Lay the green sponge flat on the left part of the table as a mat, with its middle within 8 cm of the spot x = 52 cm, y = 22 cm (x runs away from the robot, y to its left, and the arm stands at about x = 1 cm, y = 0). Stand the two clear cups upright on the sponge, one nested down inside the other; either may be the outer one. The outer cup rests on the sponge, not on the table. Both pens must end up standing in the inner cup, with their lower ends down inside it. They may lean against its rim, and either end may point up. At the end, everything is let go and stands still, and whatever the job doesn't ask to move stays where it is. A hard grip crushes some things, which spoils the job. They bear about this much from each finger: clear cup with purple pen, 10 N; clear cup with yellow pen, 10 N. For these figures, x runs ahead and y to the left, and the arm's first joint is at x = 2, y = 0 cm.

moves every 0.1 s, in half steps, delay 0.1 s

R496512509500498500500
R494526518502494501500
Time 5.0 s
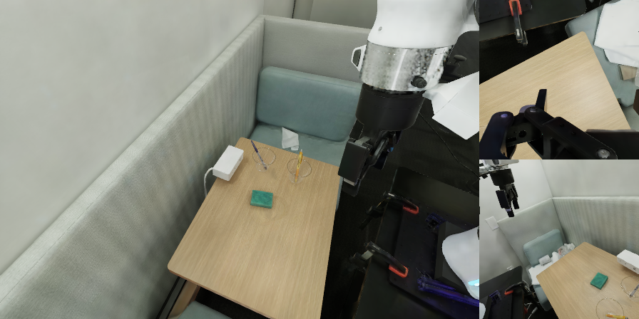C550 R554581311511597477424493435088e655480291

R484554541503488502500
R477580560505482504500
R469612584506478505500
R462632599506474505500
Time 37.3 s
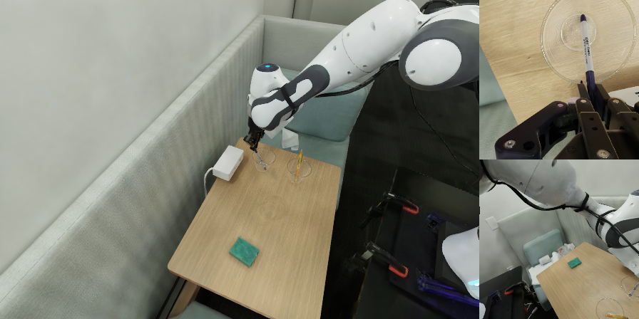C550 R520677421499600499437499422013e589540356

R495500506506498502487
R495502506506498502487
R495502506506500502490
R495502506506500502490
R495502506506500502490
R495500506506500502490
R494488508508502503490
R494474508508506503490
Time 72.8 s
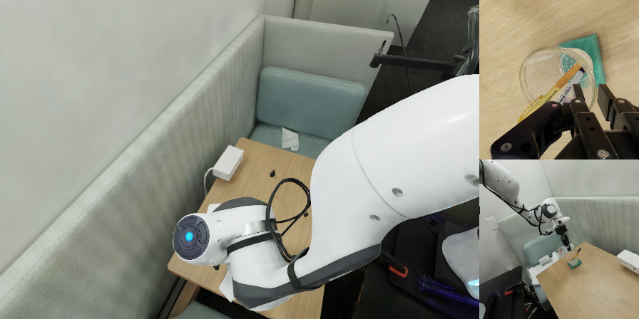C550 R504673317527592529427539443022e571528290

R492506507502500507500
R494504505504500505500
R498504503
R497490498
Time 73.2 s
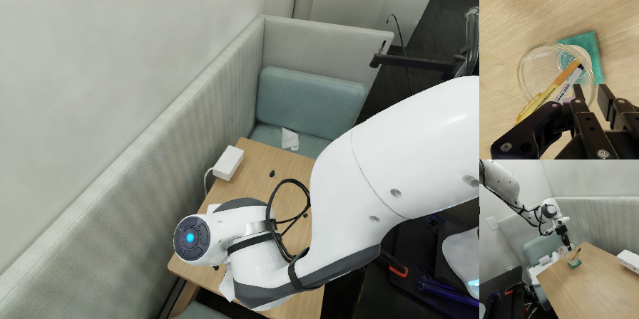C550 R503674317525592530427538444022e571529290

R492478494
R486452485
R484428478
R487398475500500500540
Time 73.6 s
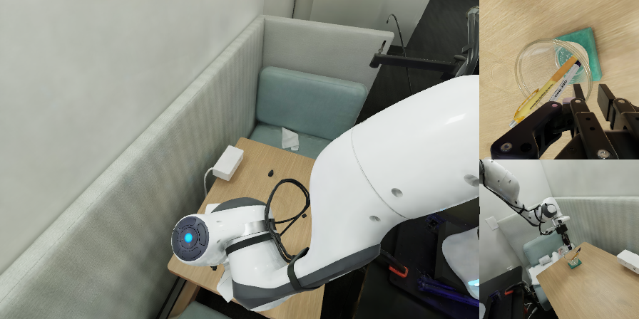C550 R501672316524592530426537444022e571528290

R494376475501502498540
R503372480501502498540
R509376484502500497540
R519400492501500496540
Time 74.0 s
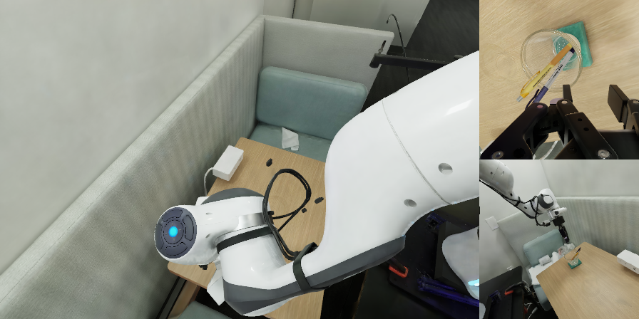C550 R497658313523593530426536444048e575521290

R525424497501500496535
R528452499501500496526
R530472500501500496517
R530482500501500496507
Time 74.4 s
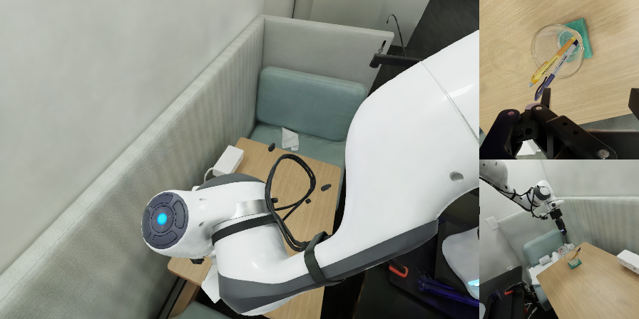C550 R496649312522593530425536444085e578516290

R528486499
R526484499
R524482498
R523482500
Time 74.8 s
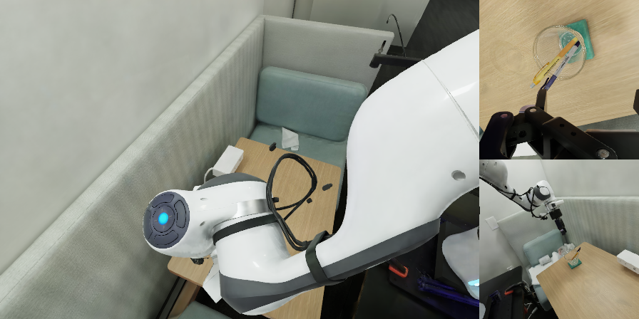C550 R497649313523593530425536444088e578516290

R521484498
R518486499
R518486499
R517488498
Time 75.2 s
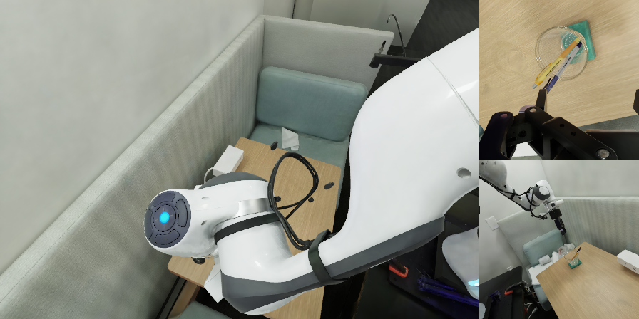C550 R497648312523593530426537444088e578515290

R516488499
R516488499
R516488499
R516488499
R516488499
R514488498
R511490498
R506494499
hold
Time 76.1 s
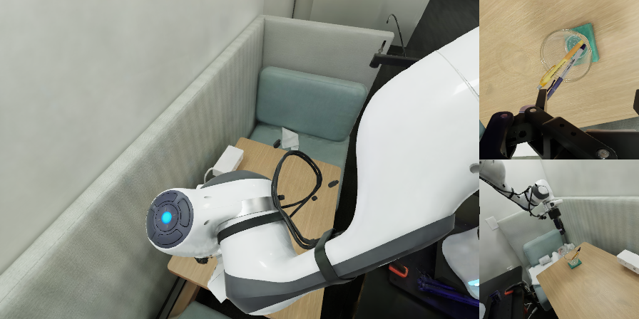C550 R499646312524592530426538444088e579514290

hold
hold
hold
hold
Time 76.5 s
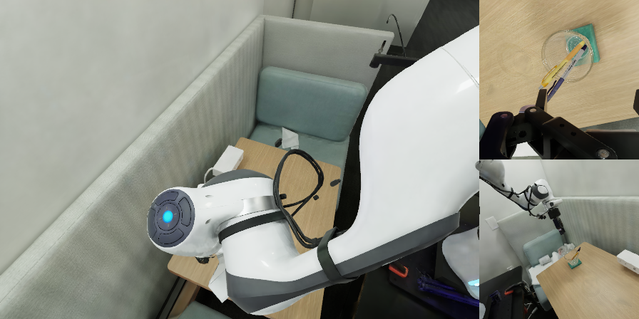C550 R499646312524592530426538444088e580513290

hold
hold
hold
hold
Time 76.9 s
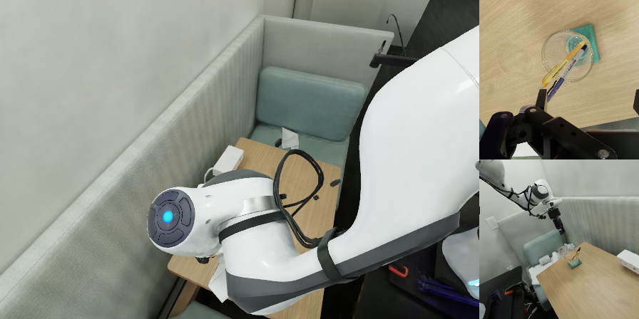C550 R499646312524592530426538444088e580513290

hold
hold
hold
hold
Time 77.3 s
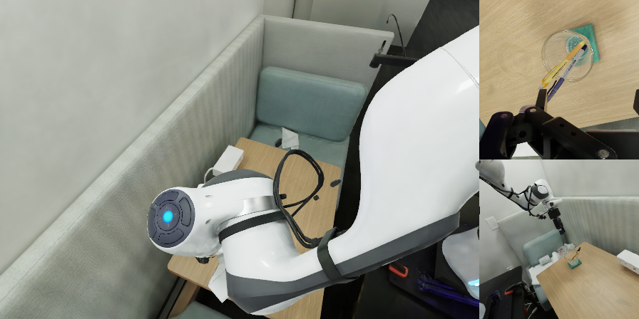C550 R499646312524592530426538444088e580513290

hold
hold
hold
hold
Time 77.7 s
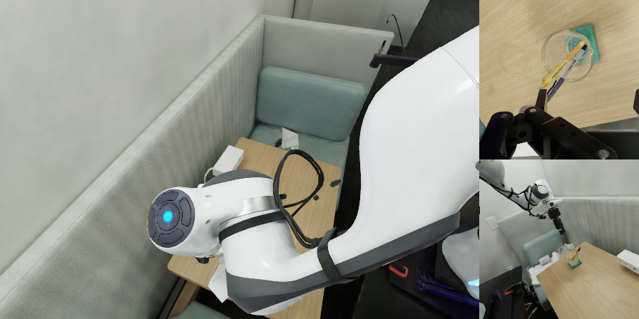C550 R499646312524592530426538444088e580513290

done
